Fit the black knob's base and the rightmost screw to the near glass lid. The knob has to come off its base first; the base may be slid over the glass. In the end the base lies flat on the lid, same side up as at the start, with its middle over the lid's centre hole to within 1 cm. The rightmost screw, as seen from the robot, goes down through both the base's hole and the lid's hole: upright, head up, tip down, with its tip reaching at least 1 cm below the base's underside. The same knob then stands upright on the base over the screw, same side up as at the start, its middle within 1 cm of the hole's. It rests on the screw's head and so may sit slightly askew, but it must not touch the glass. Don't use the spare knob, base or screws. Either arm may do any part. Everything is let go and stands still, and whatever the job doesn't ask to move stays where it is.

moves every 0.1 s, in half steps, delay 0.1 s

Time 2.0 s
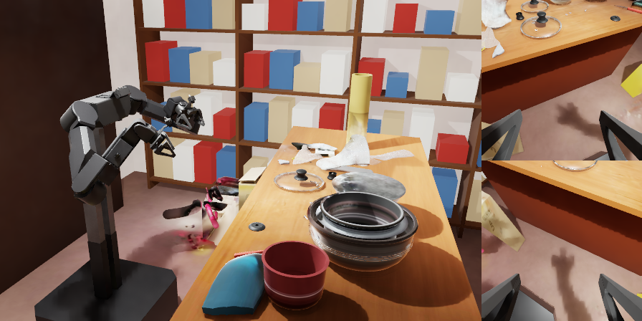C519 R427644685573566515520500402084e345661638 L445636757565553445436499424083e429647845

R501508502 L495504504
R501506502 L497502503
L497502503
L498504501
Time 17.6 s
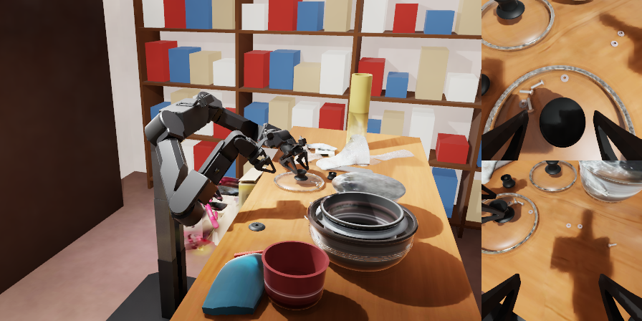C519 R527645644573567515520500402084e445661596 L563668692548569446426500433069e533649792

L500500500500500500488
L500500500500500500488
L500500500500500500488
L500500500500500500488
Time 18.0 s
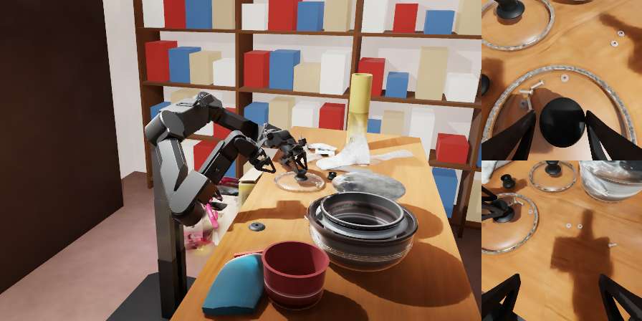C519 R527645644573567515520500402084e445661596 L563668692548569446426500433052e533649792

L500500500500500500488
L500500500500500500488
L500500500500500500494
L500500500500500500494
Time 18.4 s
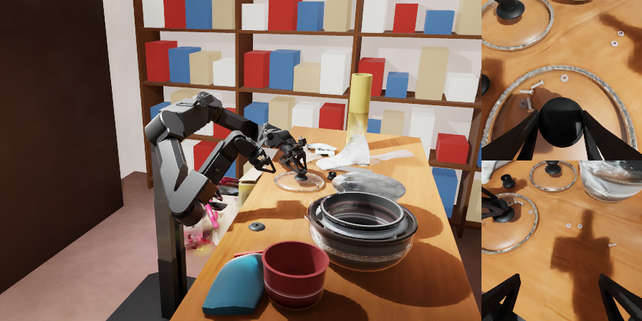C519 R527645644573567515520500402084e446661596 L563668692548569446426500433046e533649792

L500500500500500500494
L500500500500500500504
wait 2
R515508525497494503500 L498482501
R531518549496488508500 L499464503
R533514548498490507500e547470501 L498460501
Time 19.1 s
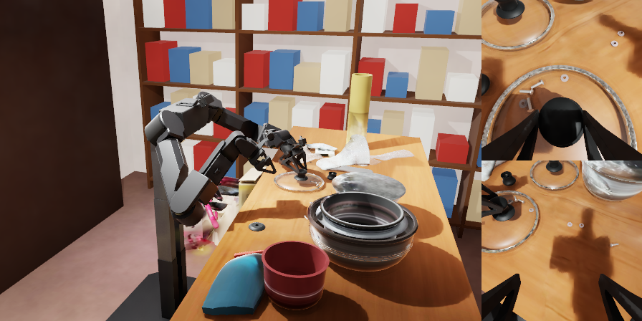C519 R529647648570569517524500403084e448660597 L563667693547571447426500433046e533649792

R534510543498490507500e547458497 L485460511494502494500
R534514543491488511500 L469464527491502492500
R529514535494492508500 L472470531493502492500
R533514548498490507500e545468508 L470486548493500492500
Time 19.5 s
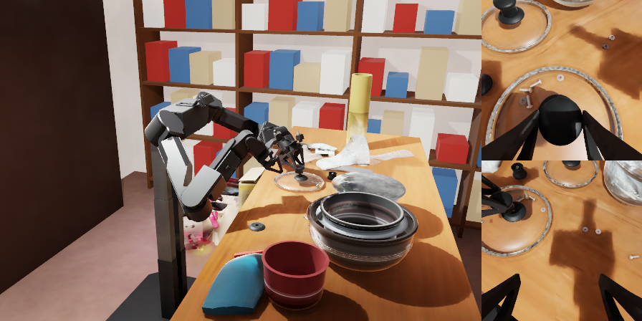C519 R534650655565573520530499404084e457656598 L560663694548568445425499434046e533648794

R536516549496488508500e548456505 L461490558492500490500
R530510538494490508500 L459494554493500492500
R532514544496490508500 L457490553492502490500e463514559
R535522554497486510500e553468520 L452486557490502489500
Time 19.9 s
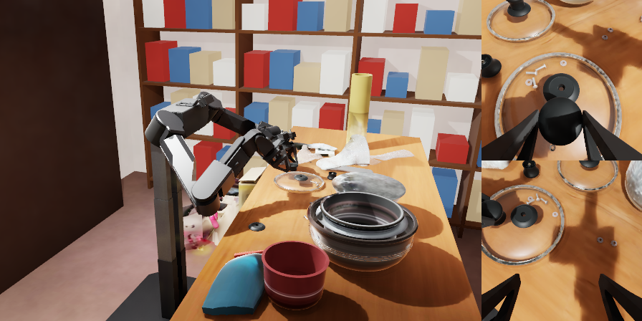C519 R541653665560577523537499407084e467650601 L553663703552563442426500433046e527651805

R533514546497490510500e546454512 L457490555491500492500
R533510535494492508500 L459488554493500492500
R536516549497488510500 L456484557490500489500
R529520547497488510500e543464521 L459490552493502492500
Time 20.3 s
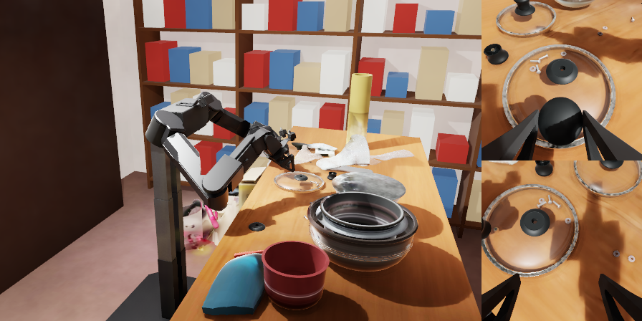C519 R546656673554580525544499410084e474645604 L546663711554557439426499433046e520653813

R531520542496490508500e543452519 L455492553495502491500
R539518535491492505500 L454486556492500488500
R531522536496492508500 L455494553496500493500e445494561
R527530542497492510500 L474490528e467500532
